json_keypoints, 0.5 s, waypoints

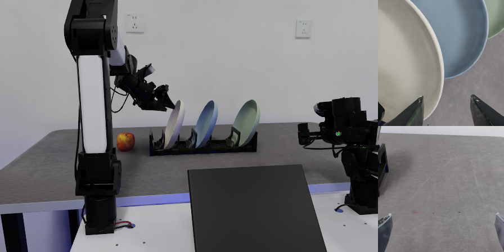R 238 -310 121, 96 -11 -24, -10 -99 6, 85. L 391 130 183, 35 -75 -56, -73 -59 34, 38. Camera -563 201 346, 96 -14 -23, -15 -99 0
{"right": {"points": [121.9, -296.2, 149.9, 242.9, -257.5, 118.0, 232.1, -362.2, 123.8]}, "left": {"points": [349.6, 220.1, 249.5, 370.4, 112.6, 192.5, 412.4, 146.6, 172.8]}}

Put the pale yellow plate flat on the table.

{"left": {"points": [373.0, 177.5, 219.1, 397.4, 71.1, 162.3, 436.6, 103.9, 143.7]}}
